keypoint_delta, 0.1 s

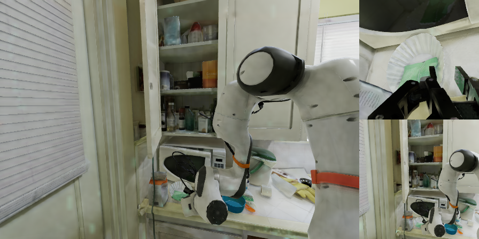R 66 484 661, -14 46 87, 85 51 -13, 32. Camera 550, 0 11 99, 100 1 0

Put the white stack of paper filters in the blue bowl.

R506519530490499497495507496
